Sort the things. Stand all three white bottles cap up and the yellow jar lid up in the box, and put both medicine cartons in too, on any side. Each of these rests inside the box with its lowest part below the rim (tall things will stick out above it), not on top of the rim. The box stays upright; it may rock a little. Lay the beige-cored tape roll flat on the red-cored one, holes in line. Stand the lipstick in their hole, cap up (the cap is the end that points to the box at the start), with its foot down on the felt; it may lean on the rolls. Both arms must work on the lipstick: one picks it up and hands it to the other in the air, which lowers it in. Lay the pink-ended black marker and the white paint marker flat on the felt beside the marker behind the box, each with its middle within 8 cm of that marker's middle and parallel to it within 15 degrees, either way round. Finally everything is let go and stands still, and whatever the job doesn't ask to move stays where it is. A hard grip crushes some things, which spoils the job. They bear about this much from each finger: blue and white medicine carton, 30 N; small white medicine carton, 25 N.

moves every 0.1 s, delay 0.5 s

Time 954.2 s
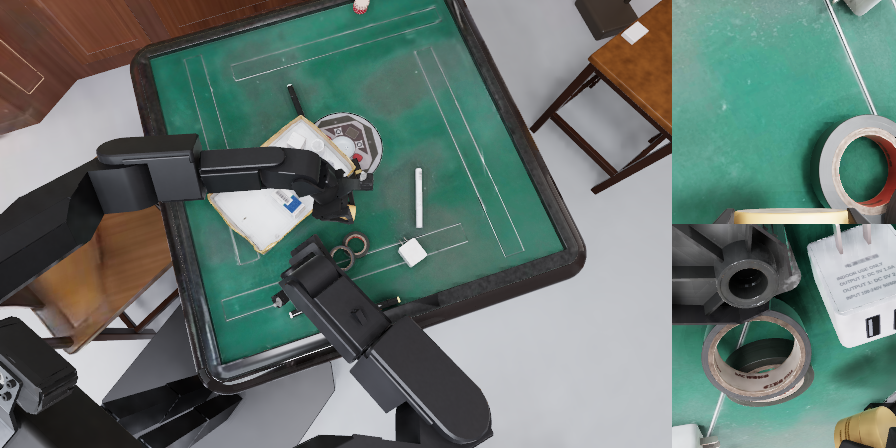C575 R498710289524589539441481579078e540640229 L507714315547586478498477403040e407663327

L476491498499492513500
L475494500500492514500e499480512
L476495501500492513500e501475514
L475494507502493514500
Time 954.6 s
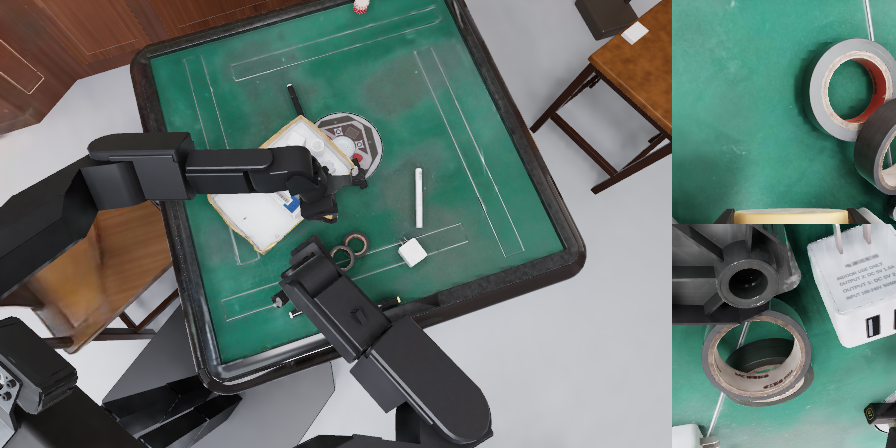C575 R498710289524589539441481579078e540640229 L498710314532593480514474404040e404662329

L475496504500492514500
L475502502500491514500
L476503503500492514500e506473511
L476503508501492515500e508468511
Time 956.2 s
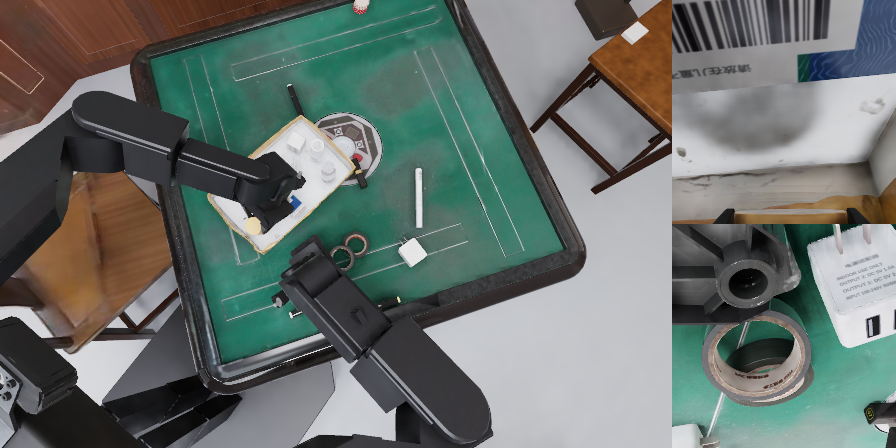C575 R498710289524589539441481579078e540640229 L457720310465587465571500430040e408644336

L505501509505503500500
L506501507
L504504505
L504505504e512490498
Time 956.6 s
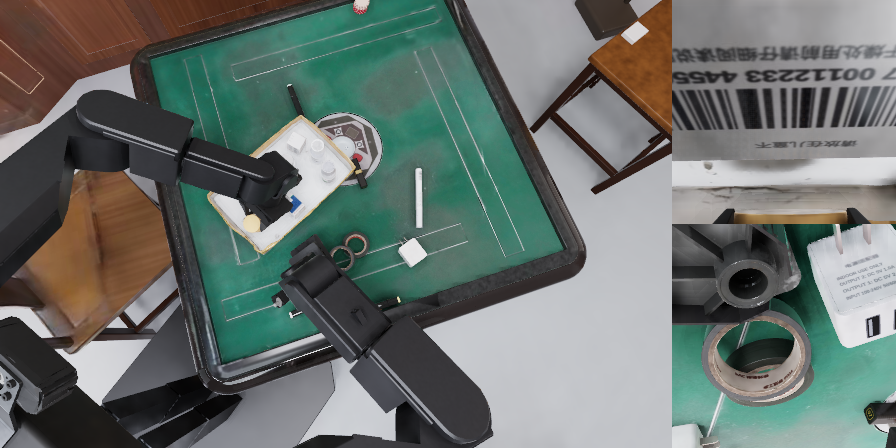C575 R498710289524589539441481579078e540640229 L455723310462584463575505434040e410643335

L504503504e512489498
L505498507504502501500
L506499502
L506499501
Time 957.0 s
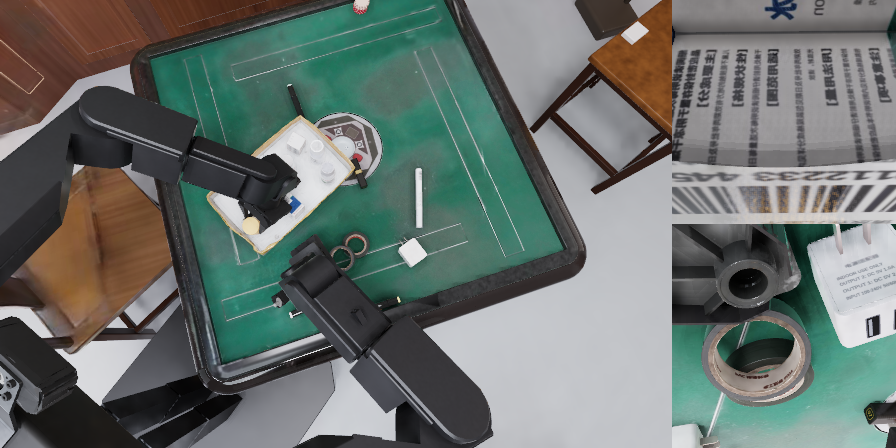C575 R498710289524589539441481579078e540640229 L454725311461584464574506433040e413640335

L506499501
L506499501
L505498501
L504498502
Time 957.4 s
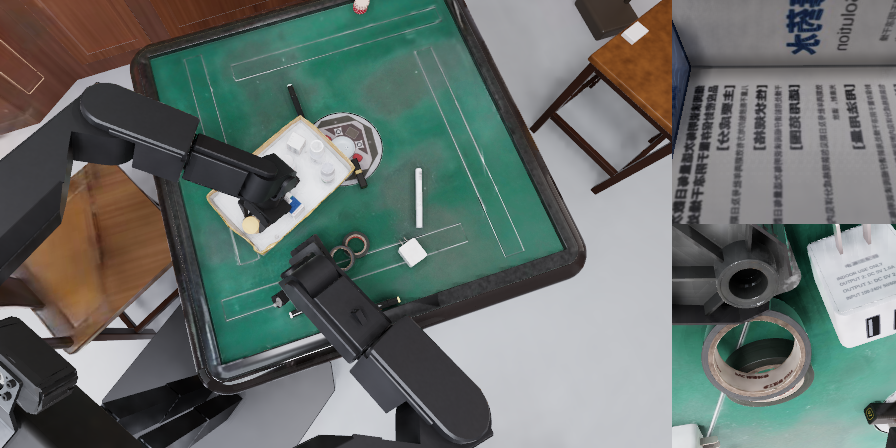C575 R498710289524589539441481579078e540640229 L454726312461585464575506434040e414639335

L502498503
L502499503
hold
hold
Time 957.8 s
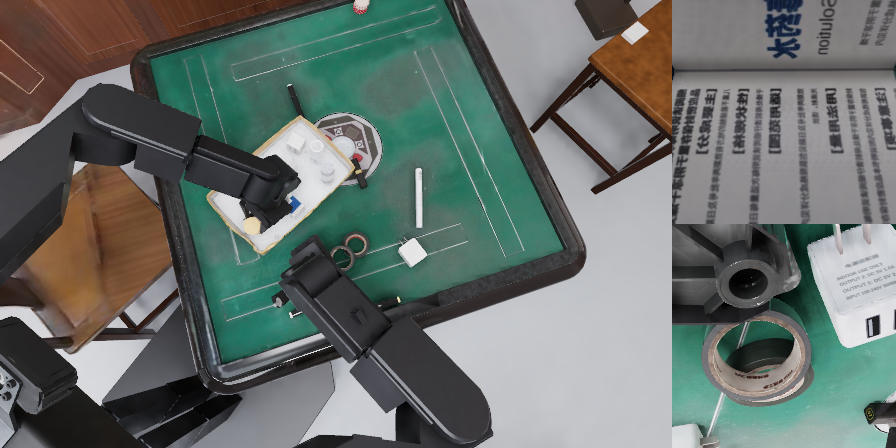C575 R498710289524589539441481579078e540640229 L454726311461585464574506433040e415639335

hold
hold
L500502500
L500504500
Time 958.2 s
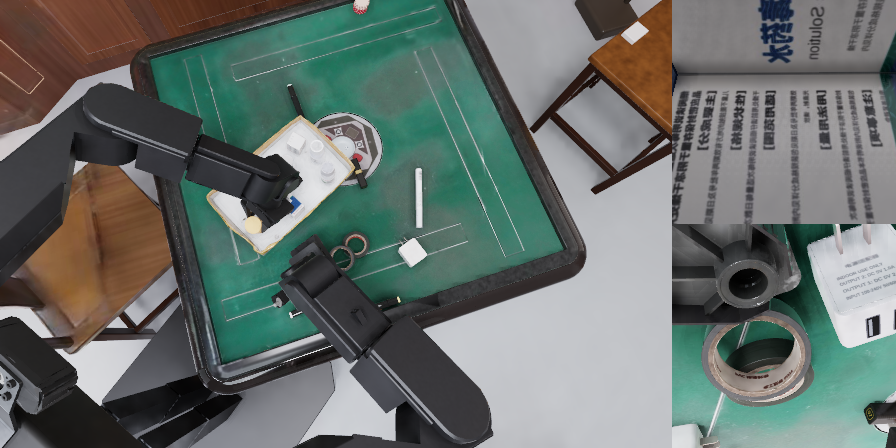C575 R498710289524589539441481579078e540640229 L455726312461585465574507433040e415639334

R506497503497502503500 L499502501500500500517
R511494505495505506500 L498501501500499500517e503492501
R513492510493507507500e502477508 L498499502500499500511e503490501
R511494511492508508500e500477512 L498496506
R513496510492507505500 L501490502
R508501506492506506500 L500484500498499500500
R505508506495504504500 L501479501498499499500
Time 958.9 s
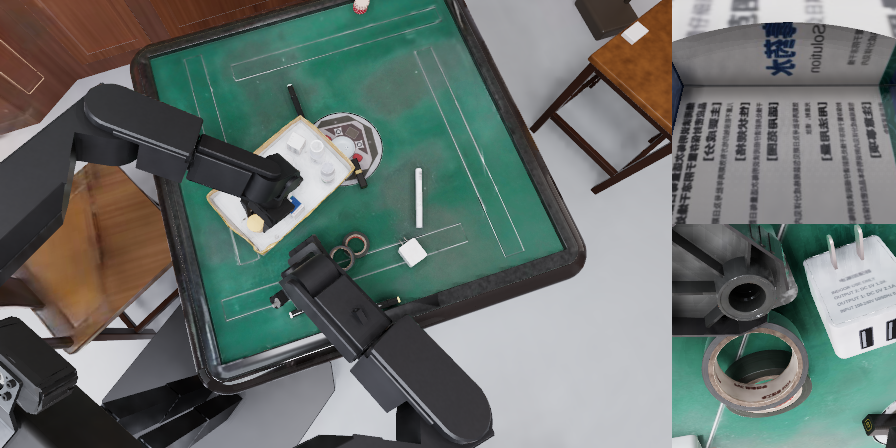C575 R497709288519592535442481580078e540637230 L455727312462585464575506434055e416638334

R504511507497503502500e496495511 L502479500499500497500
R504513504e496496510 L502483503499503492495
R506513501 L501487507500505487495
R503509501 L500491509500505485492
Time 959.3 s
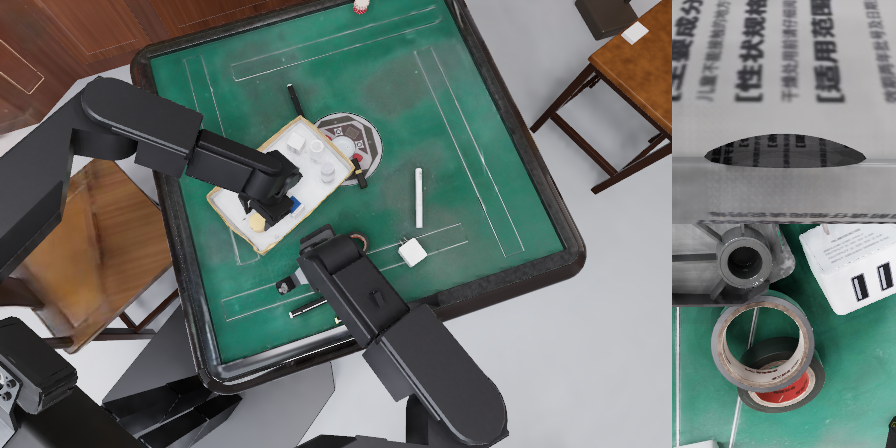C575 R501707290512596524452485586078e541631231 L455724314461586466575508434056e417635335

R501506501 L500492507499506484492
R501505501 L500494506498506484492
R501505501 L500495506498506484493
R501505501 L500496508499505485495
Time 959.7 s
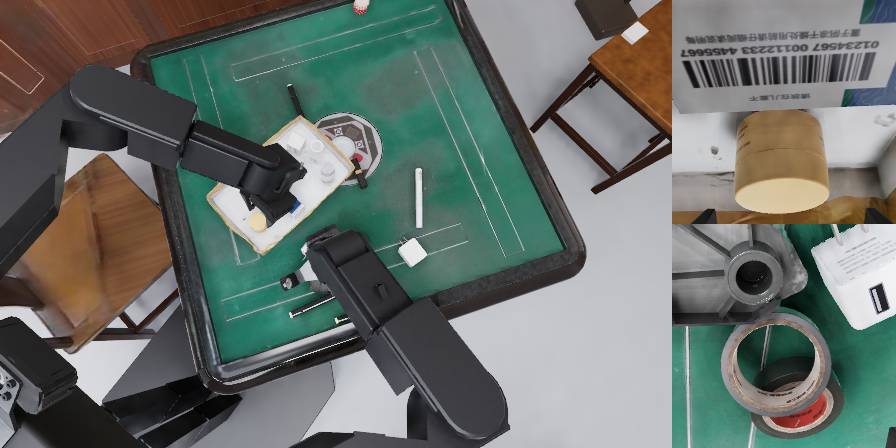C575 R502710290508598519455487588078e541629233 L459717314467589468572502431053e414630337

R500504501e498497506 L499495507499505487500
R498502501e498495506 L498497505499503491500
L496499503499501495500
R501496505 L498500502499501495500
